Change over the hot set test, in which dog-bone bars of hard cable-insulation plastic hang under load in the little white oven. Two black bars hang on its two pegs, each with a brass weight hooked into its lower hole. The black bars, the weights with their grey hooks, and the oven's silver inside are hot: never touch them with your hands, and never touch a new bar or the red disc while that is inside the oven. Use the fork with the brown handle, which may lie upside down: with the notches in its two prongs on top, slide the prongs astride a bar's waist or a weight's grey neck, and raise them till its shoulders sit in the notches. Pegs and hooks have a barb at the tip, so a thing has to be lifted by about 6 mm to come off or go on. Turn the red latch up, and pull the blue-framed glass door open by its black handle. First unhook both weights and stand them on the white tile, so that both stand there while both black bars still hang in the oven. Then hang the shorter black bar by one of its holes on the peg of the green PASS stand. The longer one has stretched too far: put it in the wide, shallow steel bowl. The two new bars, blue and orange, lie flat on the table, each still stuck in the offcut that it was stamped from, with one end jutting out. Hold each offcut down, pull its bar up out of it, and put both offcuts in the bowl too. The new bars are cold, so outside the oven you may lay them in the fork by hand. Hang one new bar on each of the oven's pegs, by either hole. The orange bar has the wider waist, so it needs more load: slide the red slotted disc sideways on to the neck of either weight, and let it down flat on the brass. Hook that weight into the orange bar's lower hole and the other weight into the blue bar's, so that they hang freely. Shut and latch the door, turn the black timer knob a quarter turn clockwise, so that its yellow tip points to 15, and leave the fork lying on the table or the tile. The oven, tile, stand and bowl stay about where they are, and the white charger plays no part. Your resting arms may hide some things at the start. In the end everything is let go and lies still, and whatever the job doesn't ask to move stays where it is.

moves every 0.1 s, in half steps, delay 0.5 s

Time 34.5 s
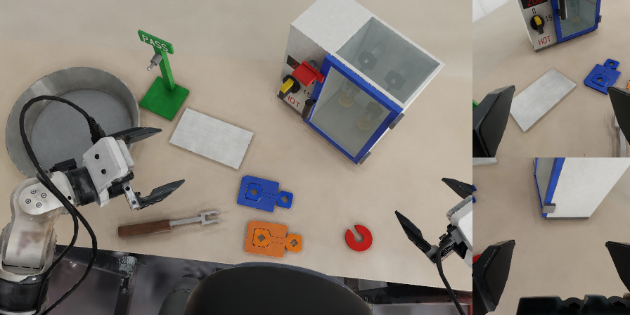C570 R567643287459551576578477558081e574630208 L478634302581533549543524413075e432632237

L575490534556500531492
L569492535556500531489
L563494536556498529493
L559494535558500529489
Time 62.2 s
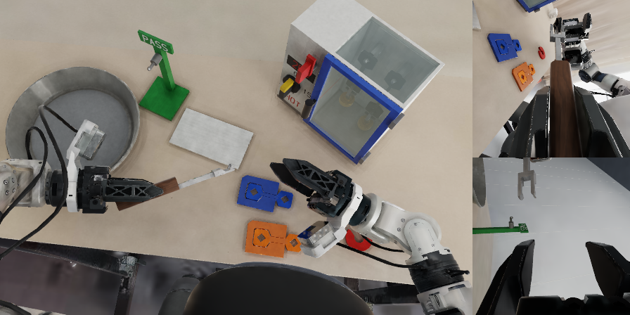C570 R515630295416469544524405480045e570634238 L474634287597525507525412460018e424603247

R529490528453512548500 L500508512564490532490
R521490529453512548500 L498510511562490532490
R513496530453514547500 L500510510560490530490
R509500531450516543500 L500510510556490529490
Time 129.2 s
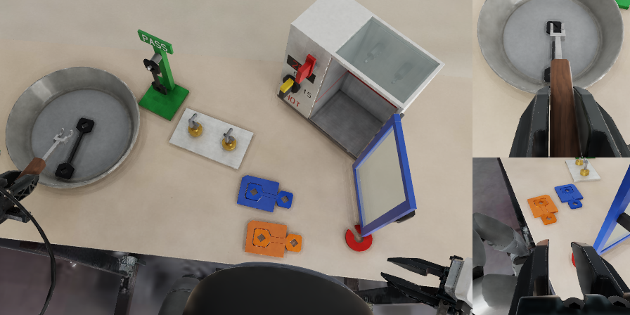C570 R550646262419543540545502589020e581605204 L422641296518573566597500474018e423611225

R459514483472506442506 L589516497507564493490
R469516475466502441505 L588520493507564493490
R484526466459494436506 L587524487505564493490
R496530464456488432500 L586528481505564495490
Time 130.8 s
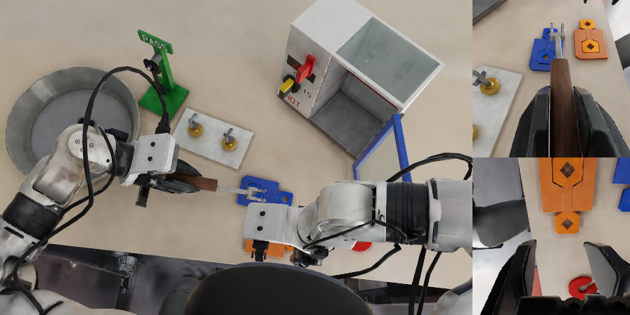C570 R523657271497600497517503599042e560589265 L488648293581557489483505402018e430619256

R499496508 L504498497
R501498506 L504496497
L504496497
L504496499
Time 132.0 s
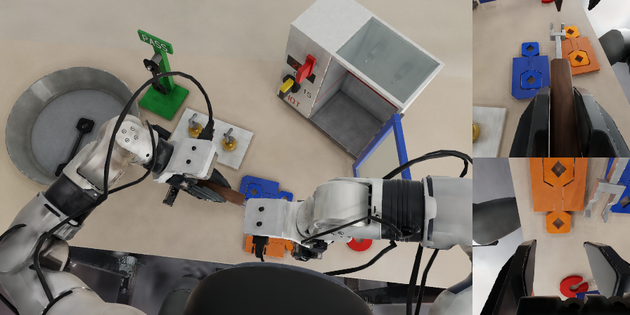C570 R523657272498600499515501599042e559589265 L497651290576559474467501406018e436623263

R498526500 L502534489500502500490
R496532501 L502540489
R496530501 L501536496
R496528501 L500532498
R498526500 L500528498
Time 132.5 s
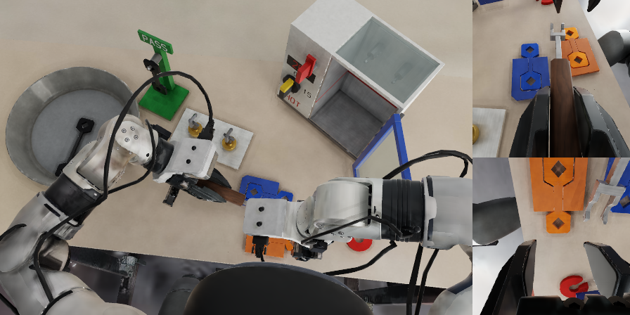C570 R523657272498600499515502599042e559590265 L497651290577558473467500406018e436623263

R498522500 L500526498
R498514500 L500518498e498496502
R498514498 L500512498e496492503
R498516498 L498510498
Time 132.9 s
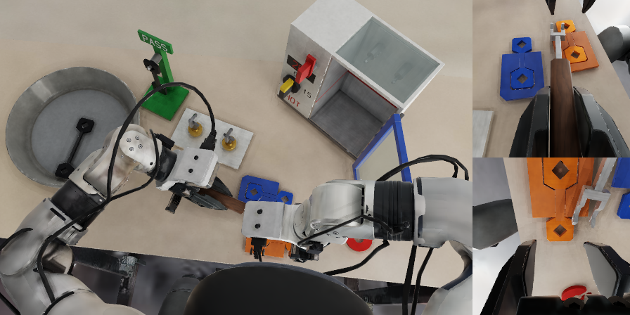C570 R523662272498600498515502599042e558593266 L497656288576558472465500406018e437625262

R497518496 L498510498
R498516498 L496508499
R498510498 L496508499
R498506498 L496508499
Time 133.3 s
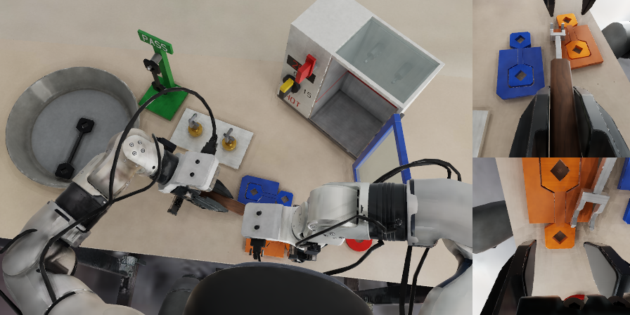C570 R523665273498600499516502599042e558595267 L497659288576558472465501407018e437626262

R497504496 L498508498
R497504496 L498506498
R497502496 L498506498
R497502496 L498506498
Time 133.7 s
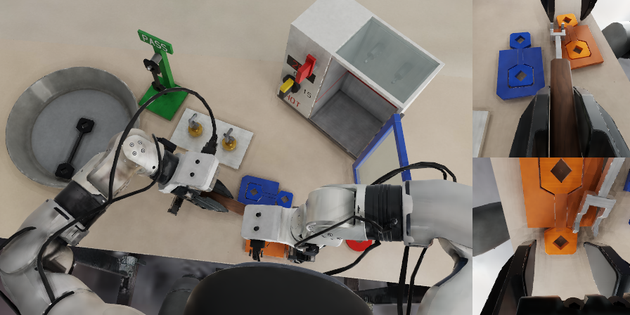C570 R523667273498600499516502599042e558597267 L498659288577558472465501407018e437626262

R497502496 L498506498
R497504496 L498506498
R497504496500500500460 L498506498
R497502496500500500460 L498506498
R500502498502500500472 L498506498
R500502498500500500474 L498506498
R500502498500498500474 L498506498
R500502498500500500474 L498504498
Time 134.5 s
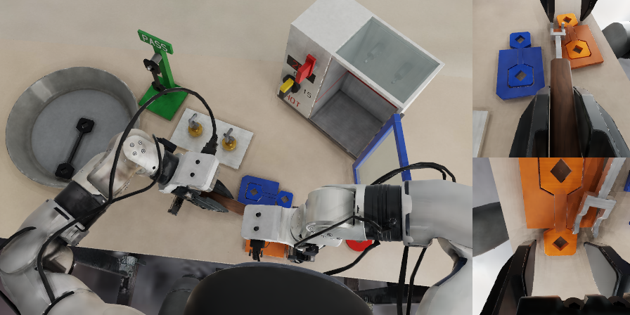C570 R523668273498600498516502599035e558597267 L498659288577558472465501406018e437625262

L492504501
L489502504
R500494498 L489502504
R500488498 L491502506
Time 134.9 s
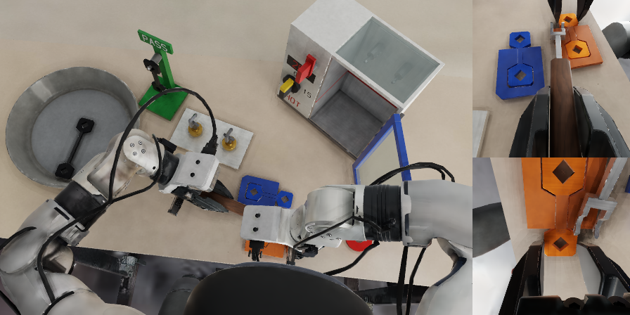C570 R522668272498600499516502599027e557597267 L498659288577558472465501406018e437625262

R500484500 L493502505
R500480502 L494500503
R500480500 L494500503
R500478500 L494500503
R500484498
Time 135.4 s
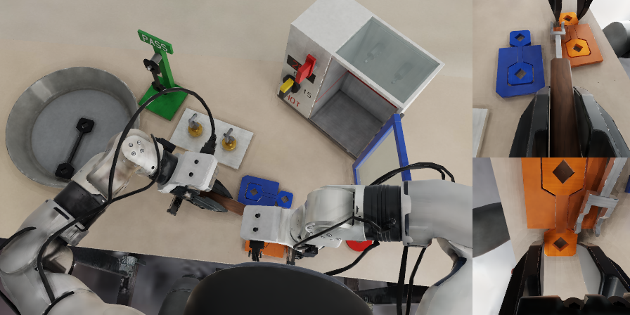C570 R522667273498600499516501599027e557597267 L497659288577558472465501406018e437626262

R500490498
R500494498 Le497490505
R500496498 Le497490505
R498496500
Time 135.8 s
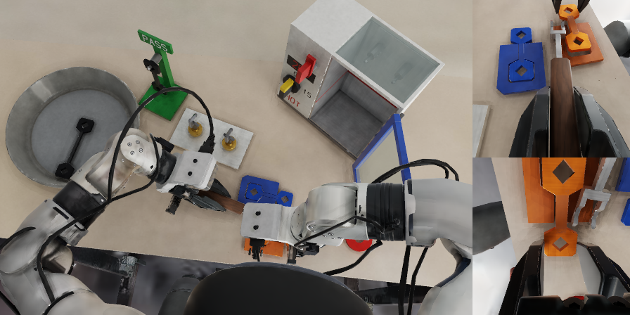C570 R523665273499600500516500599027e558595267 L497660288577558472466501406018e437625262

R498496500 L504502497
L504500497
hold
hold
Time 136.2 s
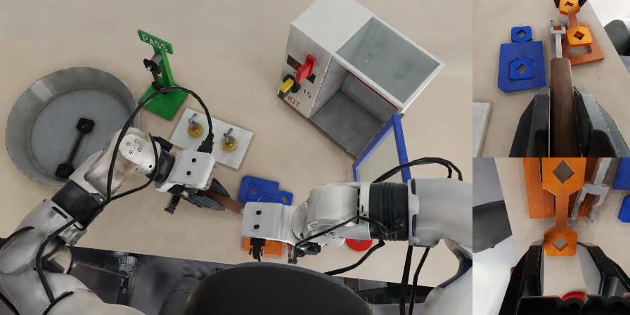C570 R523664273499600500516500599027e558594267 L496660289576559472465501406018e436625262

hold
R500486498500500502490 L502490500
R500472498501498504490 L502478502
R496476487506498521490 L496470511
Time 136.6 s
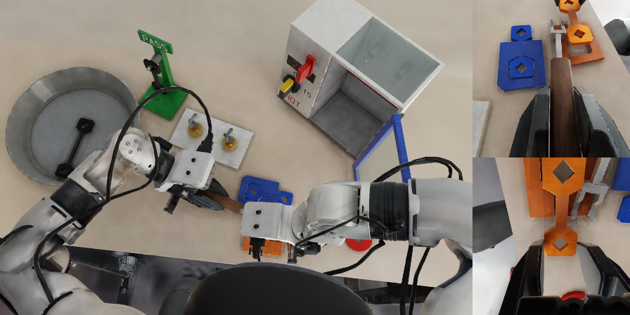C570 R523663273498600500516500599027e558594267 L496660289576559472466501406018e436624262

R489490473509496539490 L492460522
R482500468513496555490 L469454530503502493490
R477498473516494560490 L445454534503500495490
R474494478517496564490 L440458530505500493490
R475490484519496564490 L447460525505500493490
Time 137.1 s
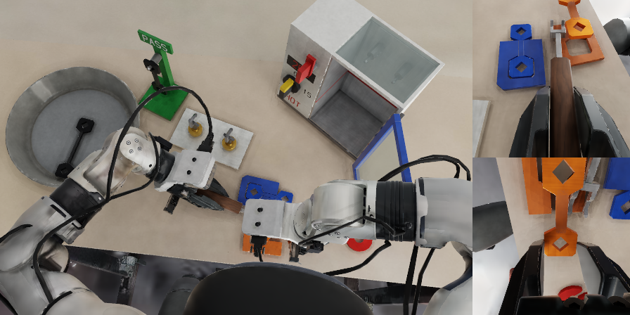C570 R523661274497600501516499599027e559592266 L496660289575560472466500406018e436624263

R476486488519496564490 L477472506506496487490e484476489
R476482490519498564490 L501484492509492482490e478480477
R479480495519500564490 L511480460502498475490
R483478497517502564490 L515466443495504468490
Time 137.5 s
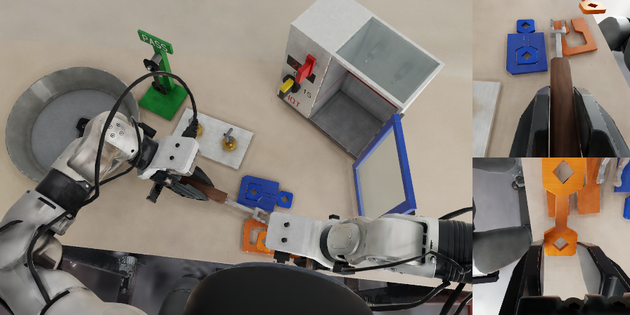C570 R522660268466594507520500598027e574596253 L488655292574560471466497406018e435620263

R486474498517502566490 L499446449493506469490
R488472500517504566490e502554477 L490436465497508470490
R487470498517502562490e497562484 L498446476501502480490
R492466501520502557490 L515462481504496485490
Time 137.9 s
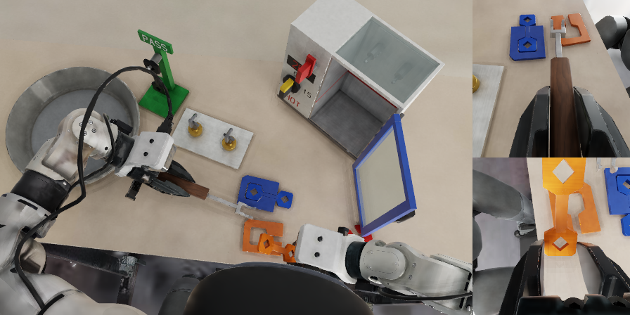C570 R520658267435574517524498597027e582600238 L483653291577557473468499405018e431617261

R494470501518498546490 L530476483504492489490
R495480495512498534490 L536480488507488491490
R497488492505498519490 L526484496505492493490e495478495
R499494494502500510490 L514484502505496495490
